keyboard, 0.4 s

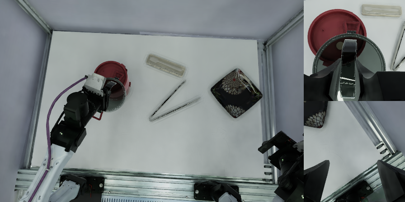R 448 754 -23, 40 78 49, 78 -1 -63, 89. L -178 770 203, 34 50 80, 93 -3 -38, 24. Camera 1009, 0 98 21, 100 0 0

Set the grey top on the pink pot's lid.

L> a3 f1 w2 x24
